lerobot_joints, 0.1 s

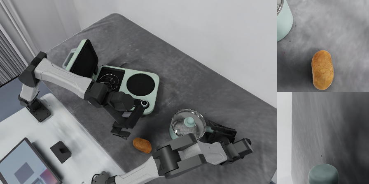R joints -31 134 89 -6 -53 49, 501 -425 52, 74 48 -47, -43 -21 -88, 56. L joints -65 123 103 -32 8 9, 213 -185 113, 14 -62 -77, -97 -23 1, 73. Camera -10 -447 918, 41 38 -83, 68 -73 0
{"right_j1.pos": -31.4, "right_j2.pos": 133.6, "right_j3.pos": 89.1, "right_j4.pos": -6.4, "right_j5.pos": -52.5, "right_j6.pos": 48.8, "right_grip.pos": 75, "left_j1.pos": -64.6, "left_j2.pos": 122.7, "left_j3.pos": 103.5, "left_j4.pos": -32.3, "left_j5.pos": 8.3, "left_j6.pos": 9.3, "left_grip.pos": 99}

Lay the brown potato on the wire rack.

{"right_j1.pos": -31.4, "right_j2.pos": 133.5, "right_j3.pos": 89.0, "right_j4.pos": -5.8, "right_j5.pos": -51.3, "right_j6.pos": 48.1, "right_grip.pos": 76, "left_j1.pos": -64.7, "left_j2.pos": 122.5, "left_j3.pos": 103.2, "left_j4.pos": -32.3, "left_j5.pos": 7.4, "left_j6.pos": 9.2, "left_grip.pos": 100}
